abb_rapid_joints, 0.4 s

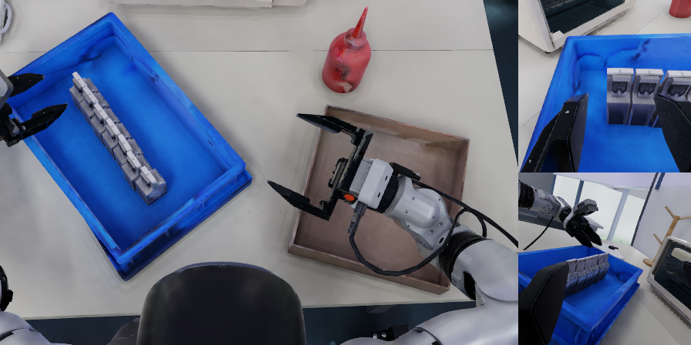R joints -59 -73 94 8 66 -69 23, 279 -86 167, 34 92 20, 86 -39 33, 81. L joints -43 49 0 51 -22 0 -72, 385 222 95, 61 -72 -35, -77 -64 -1, 49. Camera -1 0 861, 34 -6 -94, -1 -100 6
T_ROB_R: MoveAbsJ [-59.2,-72.6,94.3,7.8,65.9,-69.1,23.2], vmax, fine, tool0;
T_ROB_R: g_MoveTo 81.4;
T_ROB_L: MoveAbsJ [-43.0,48.8,0.2,50.9,-21.8,0.0,-72.4], vmax, fine, tool0;
T_ROB_L: g_MoveTo 48.7;

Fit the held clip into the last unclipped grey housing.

Stop;
